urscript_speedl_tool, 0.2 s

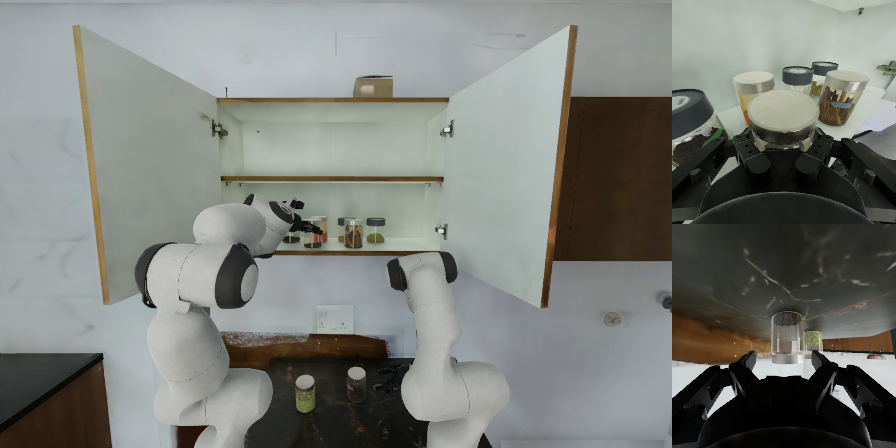R 178 808 1047, -85 40 34, -35 4 -94, 85. L -96 185 1115, 59 41 70, 76 0 -65, 78. Camera 919, 0 14 99, 100 0 0

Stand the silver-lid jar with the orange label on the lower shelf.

speedl(in_tool([0.027, 0.017, 0.104, 0.00, 0.00, 0.00]), a=5) # right
rq_move(0) # right
speedl(in_tool([0.008, 0.000, -0.003, -0.02, 0.00, 0.01]), a=5) # left
rq_move(0) # left
